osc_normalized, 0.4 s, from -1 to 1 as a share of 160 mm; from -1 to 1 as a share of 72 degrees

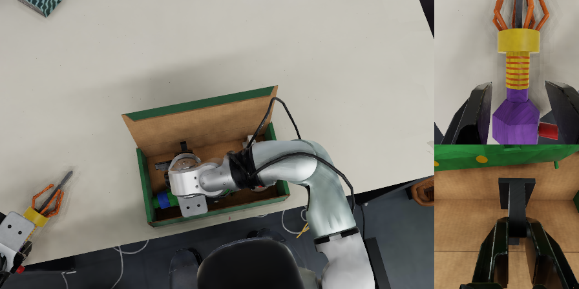R 295 49 75, 40 -2 -92, 4 100 0, 11. L 225 400 76, 47 -7 -88, -67 -68 -30, 45. Camera 76 37 933, 27 -6 -96, -23 -97 0

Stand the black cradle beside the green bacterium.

[0.001, -0.001, -0.081, 0.000, 0.000, 0.000, 1.00, 0.000, 0.000, 0.000, 0.000, 0.000, 0.000, -0.15]
